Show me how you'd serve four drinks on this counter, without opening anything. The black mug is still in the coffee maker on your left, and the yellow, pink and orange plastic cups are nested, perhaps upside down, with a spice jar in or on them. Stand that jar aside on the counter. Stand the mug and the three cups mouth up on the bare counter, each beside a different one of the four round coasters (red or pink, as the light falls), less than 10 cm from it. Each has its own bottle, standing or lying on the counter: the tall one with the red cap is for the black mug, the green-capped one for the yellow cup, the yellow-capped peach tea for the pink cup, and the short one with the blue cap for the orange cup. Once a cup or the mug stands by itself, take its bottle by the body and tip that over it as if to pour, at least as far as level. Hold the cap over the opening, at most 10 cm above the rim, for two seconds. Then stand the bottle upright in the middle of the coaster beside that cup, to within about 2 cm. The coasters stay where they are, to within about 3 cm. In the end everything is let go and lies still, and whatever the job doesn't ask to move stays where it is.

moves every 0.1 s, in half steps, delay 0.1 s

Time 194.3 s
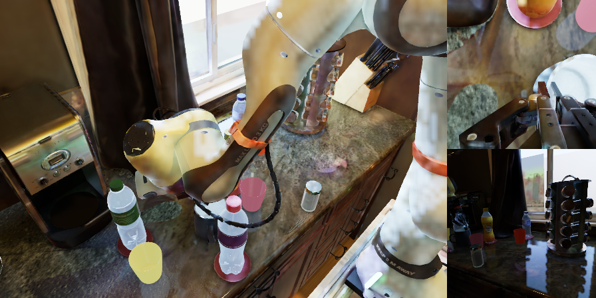C542 R488665382523591535584499445007e565529358

hold
hold
R499502498500500500540
R499500498500500500540
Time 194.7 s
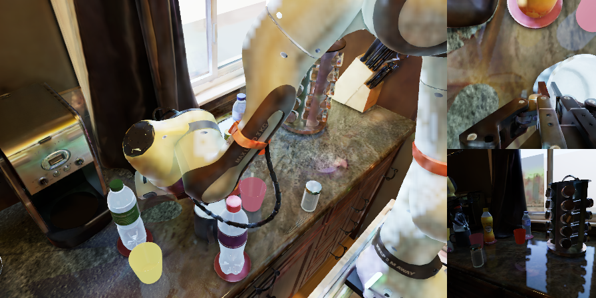C542 R488665382523591535584500445008e565529358

R499500498500500500540
R502500499500500500540
R498478494500500500540
R495458487500500500540
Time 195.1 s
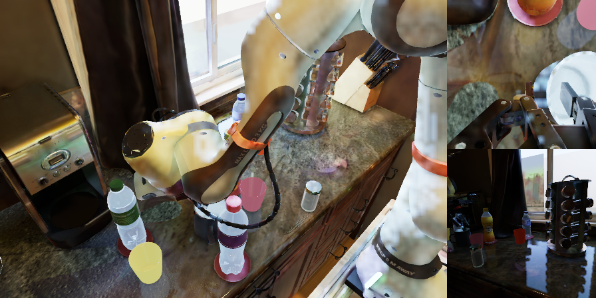C542 R487665381523591535584500445044e565530358

R488428477500500500540
R486404467500502500535
R490388465500504500526
R494384470498504501517
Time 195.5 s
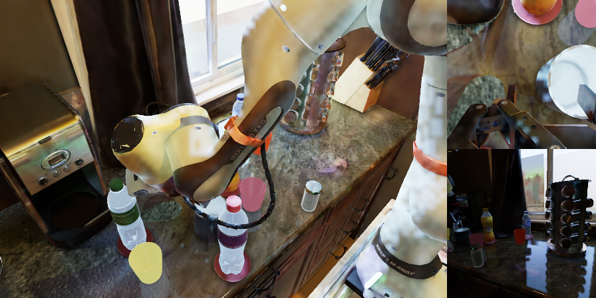C542 R484657379523591536583501445075e567528356

R501400476498502501508
R507418480
R513448484
R514470488494498496500
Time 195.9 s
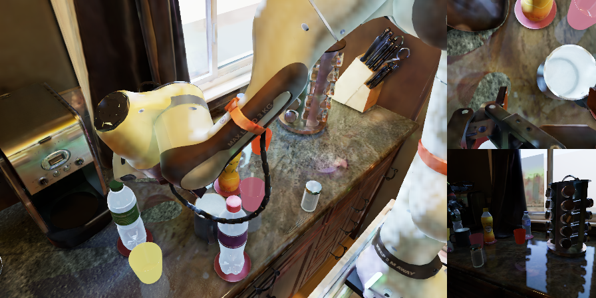C542 R481644376522590537582504443088e571525352

R515486489494498496500
R513490490494498496500
R513492488494498496500
R513492488494498496500
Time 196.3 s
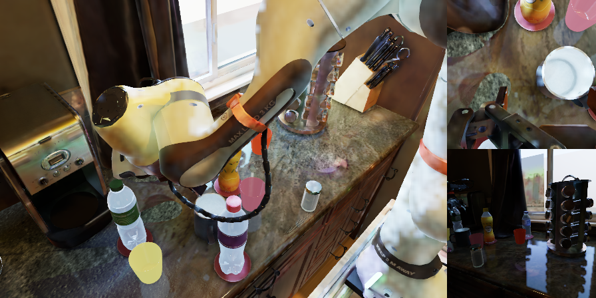C542 R482642376522590537582503442088e573525352

R510490492495498498500
R507490495
R506492500
R505498502
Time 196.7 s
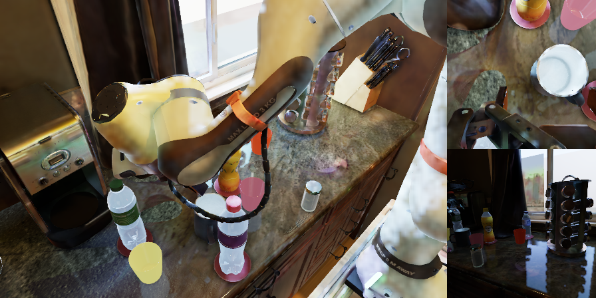C542 R482641374523591535582501443088e573524351

R505502502
R505504502
R504506500
R502504499
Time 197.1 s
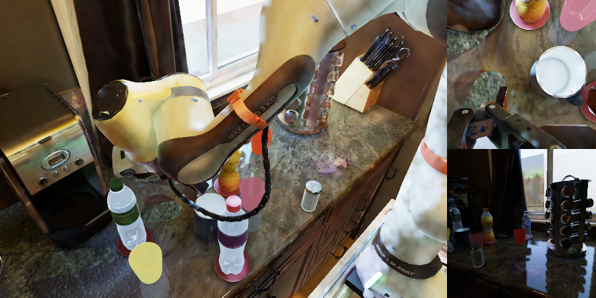C542 R483641375523591535582501443088e574524351

hold
hold
hold
hold
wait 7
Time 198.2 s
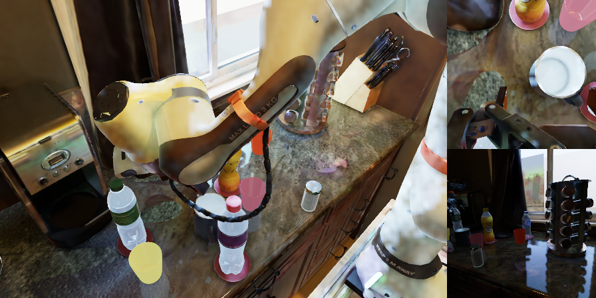C542 R483641374523591535582501443088e574524351

hold
hold
hold
